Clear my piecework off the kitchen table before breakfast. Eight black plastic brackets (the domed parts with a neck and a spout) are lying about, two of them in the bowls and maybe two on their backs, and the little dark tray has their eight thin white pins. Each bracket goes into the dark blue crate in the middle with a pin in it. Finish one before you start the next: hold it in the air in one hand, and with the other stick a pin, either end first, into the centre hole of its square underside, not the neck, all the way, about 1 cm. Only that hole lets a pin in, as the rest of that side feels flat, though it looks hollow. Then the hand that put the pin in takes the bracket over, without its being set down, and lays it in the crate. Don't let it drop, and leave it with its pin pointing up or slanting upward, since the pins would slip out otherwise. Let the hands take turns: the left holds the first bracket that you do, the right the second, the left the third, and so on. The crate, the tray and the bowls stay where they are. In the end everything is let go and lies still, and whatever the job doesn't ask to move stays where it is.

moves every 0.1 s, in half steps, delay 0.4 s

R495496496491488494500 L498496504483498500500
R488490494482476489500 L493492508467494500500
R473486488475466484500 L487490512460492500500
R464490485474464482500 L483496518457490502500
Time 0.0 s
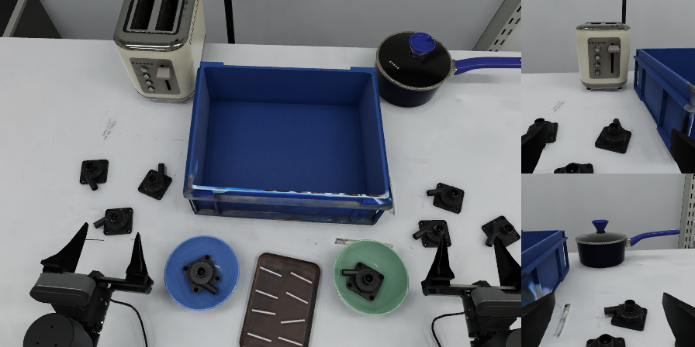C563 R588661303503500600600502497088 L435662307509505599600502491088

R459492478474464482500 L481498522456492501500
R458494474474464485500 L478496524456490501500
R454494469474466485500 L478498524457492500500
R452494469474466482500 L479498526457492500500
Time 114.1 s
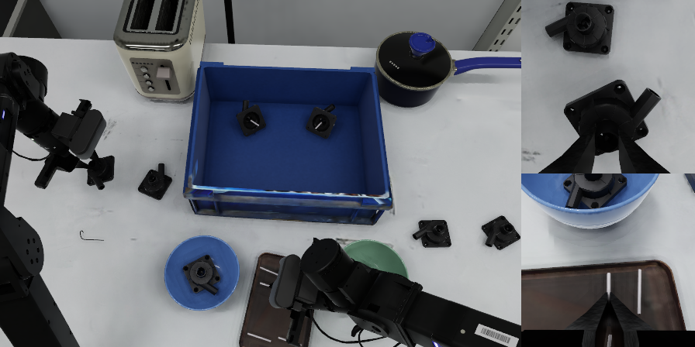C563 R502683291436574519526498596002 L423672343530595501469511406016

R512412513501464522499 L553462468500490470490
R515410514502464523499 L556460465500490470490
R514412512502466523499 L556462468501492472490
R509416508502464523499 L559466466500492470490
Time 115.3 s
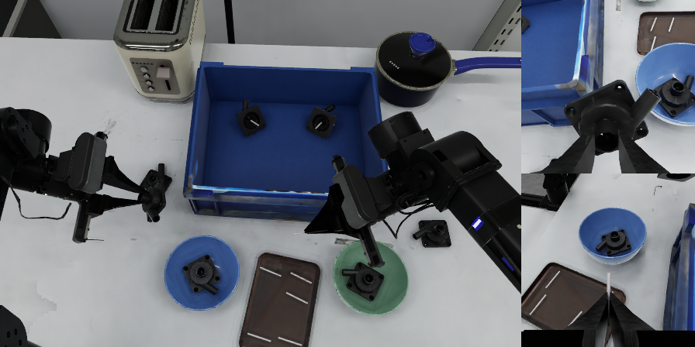C563 R514648303423560479476503597002 L454655318577563507496516401016

R485470496504496515499 L555486474504492472490
R485470496504496515499 L560490470502490469490
R485470496504496515499 L554488475501492472490
R488476497502496513499 L556484481503490470490
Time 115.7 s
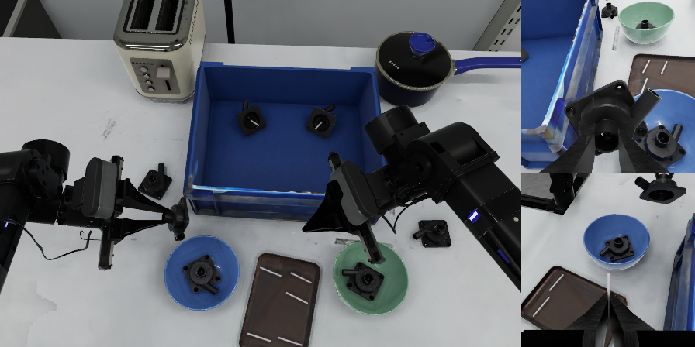C563 R513646303423559477473502596002 L464654310587548510504515401016

R493484498502498509499 L564484479503490468490
R497492500 L559478486504492469490
R500496500 L561470494503490468490
L563472498503490470490
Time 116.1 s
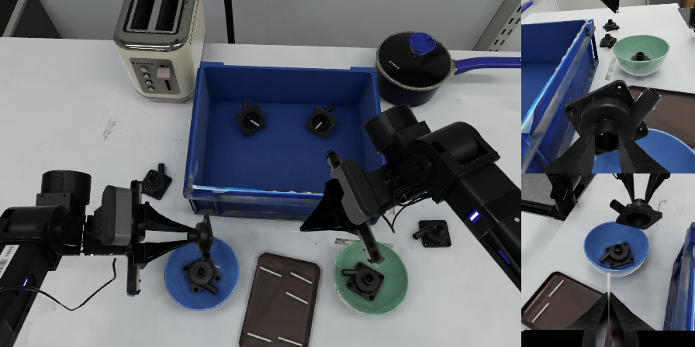C563 R512644302421556476472501596002 L474656303593534515511511401016

L558466501506488471490
L549464508506488471490
L538466511506488471490
L532466509508490474490
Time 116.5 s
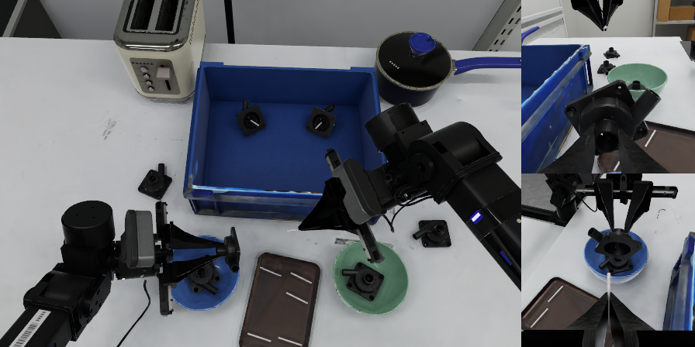C563 R511643302419554476471500596002 L486657298597518518517507402016

L525464506509492476490
L518468507508494481490
L515470506506494485490
L515472506508496487490
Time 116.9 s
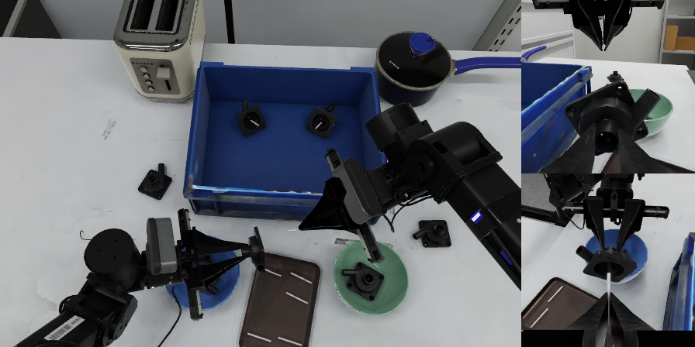C563 R511643302419554476471500596002 L495656298597504523523502403016

L515476506507496490490
L515474506507496490490
L514474505507496490490
L506474505507498492490
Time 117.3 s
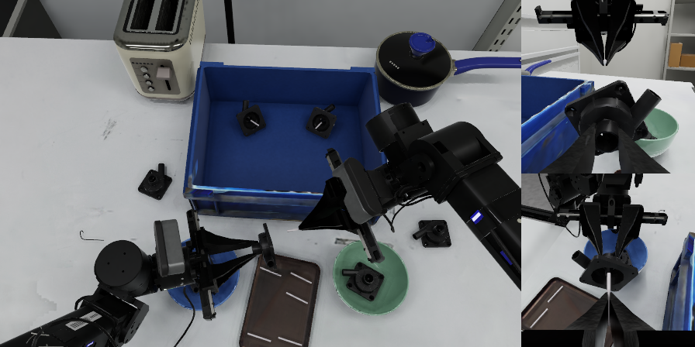C563 R511643302419554476471499596002 L498655299596496526526500403016

L502474503507498492490
L501476502507498492490
L501478502506498495490
L501480502506498495490
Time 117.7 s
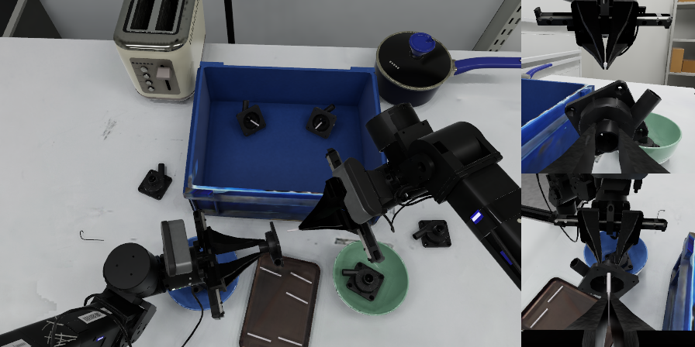C563 R511643302419554476471500596002 L501655299596494527527499404016

L501482502506498495490
L501484502505498496490
L500488500
L500496500
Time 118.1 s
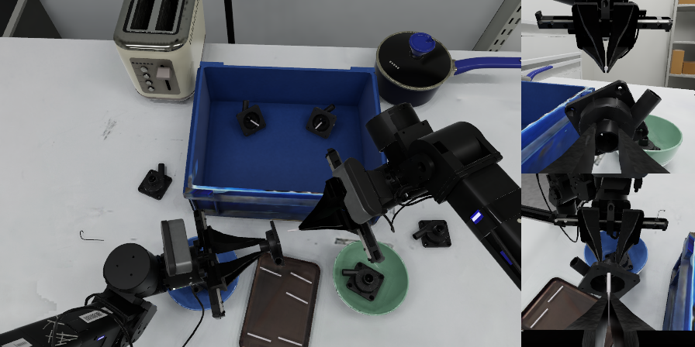C563 R511643302419554476471500596002 L501654299596493527527499404016

hold
hold
hold
hold
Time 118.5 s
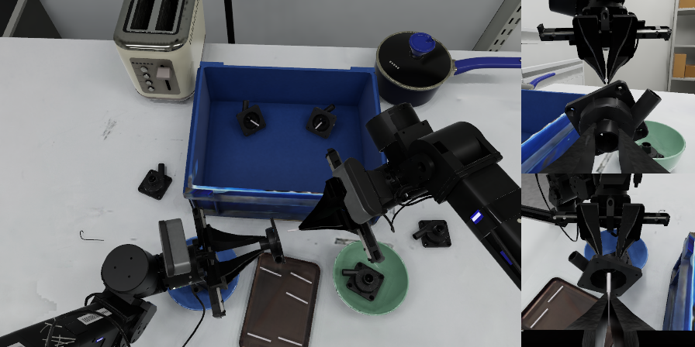C563 R511643302419554476471500596002 L501652300596490528528501404016

R503508500503502488499 L500500500459506488490
R506516501508502474499 L500500500416510478490
R506524501510504467499 L502498499400512473490
R506528501507504470499 L499496498406510475490
R505526504504506475499 L499496498426508481490
R500520503505506474499 L500498500424508479490
R495518504507506472499 L500500500413510478490
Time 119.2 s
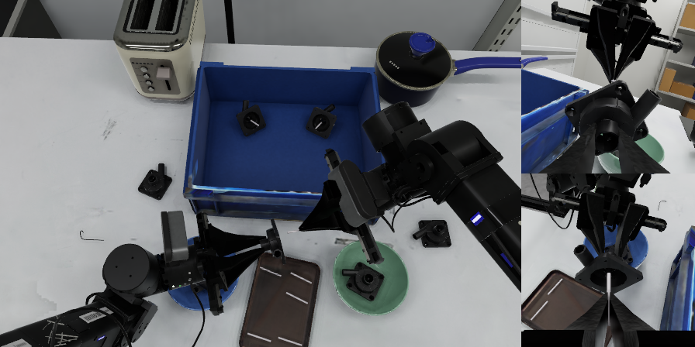C563 R511644302424561478471498596002 L501653299596492528524469408016

R494516502505504476499 L499496498428508481490
R497514502504504479499 L499496498462504489490
R495512504504504479499 L500498500486502495490
R497508502502504486499
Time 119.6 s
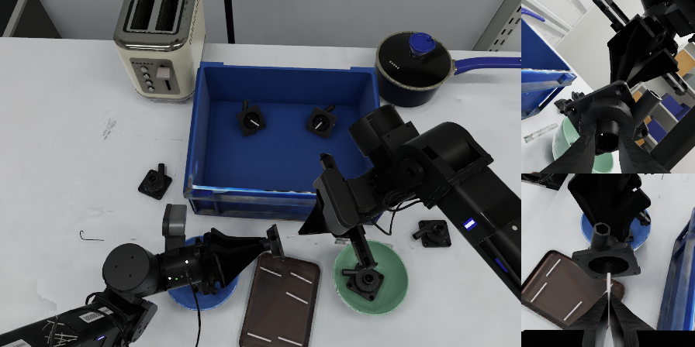C563 R511647302434573482472499596002 L502654298596494527513424436016

R501508504501504492499 L499496498
R502506503 L499496498
R501504504 L499496498
R500504503
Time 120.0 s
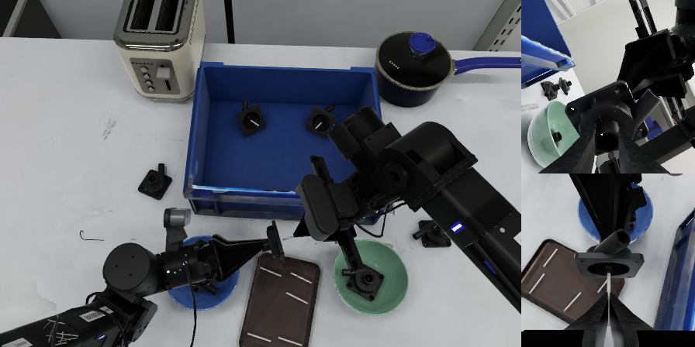C563 R509649301443580485473499596002 L502655298596495527507410457016

R501504504
R500502503
hold
hold
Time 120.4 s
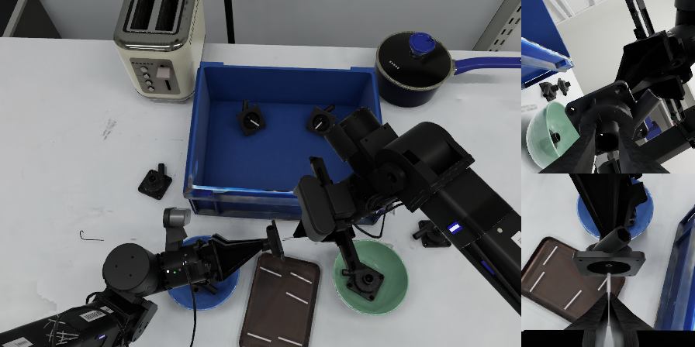C563 R510649301444582485474500597002 L502655298596494527506410457016

hold
hold
R497498500
R495496496
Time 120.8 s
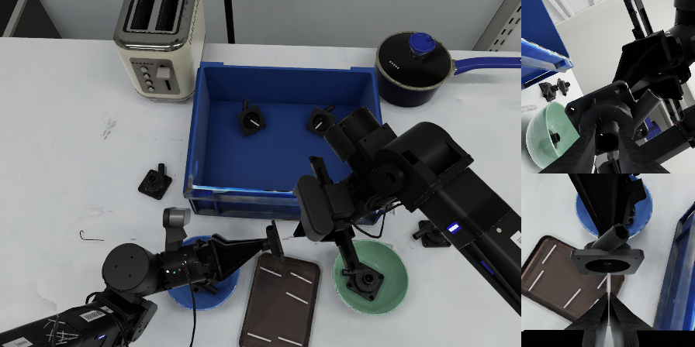C563 R510649302445582486475500597002 L502654298596494527506410457016

R495496496
R496498498
hold
hold
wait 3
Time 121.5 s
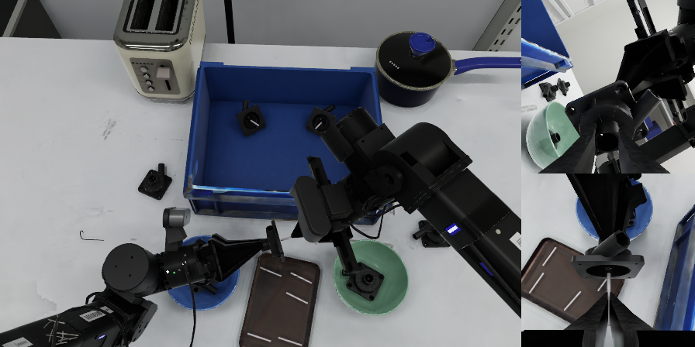C563 R509649301445582486474499597002 L502654298596494527506410456016

hold
hold
R502500499
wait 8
R494500499
R489502496
R485502496
R486502498
R489502498
R489500498
R491500502
R494500502
